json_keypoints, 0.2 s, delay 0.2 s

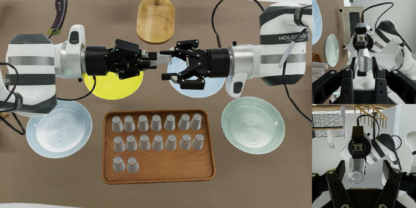R 462 0 194, -11 99 -2, -99 -11 3, 67. L 469 28 200, 8 -100 0, -1 0 100, 33. Camera -16 3 850, 49 1 -87, 6 -100 2
{"right": {"points": [475.8, -119.3, 196.5, 505.6, 4.8, 192.4, 418.7, -5.0, 195.0]}, "left": {"points": [459.8, 147.3, 199.6, 469.2, 27.7, 226.3, 469.7, 27.7, 173.2]}}

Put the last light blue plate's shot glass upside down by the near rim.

{"right": {"points": [483.8, -119.9, 193.1, 517.0, 3.4, 192.9, 430.0, -4.1, 193.6]}, "left": {"points": [459.0, 150.3, 194.6, 469.2, 30.7, 204.5, 469.3, 30.7, 184.2]}}
